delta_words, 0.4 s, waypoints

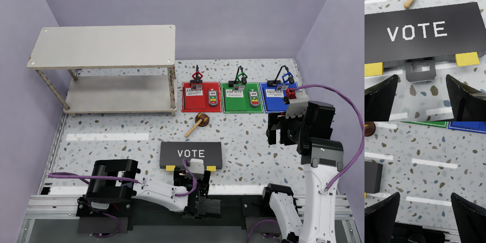R 307 724 373, -10 68 73, 99 0 13, 75. L 16 905 285, 8 43 90, 99 3 -11, 74. Camera 964, -2 87 50, 100 2 0

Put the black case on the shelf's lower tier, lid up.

R right 0 open 1 L left 7 away 1 tipaway 5 ccw 5 tipright 1 open 1
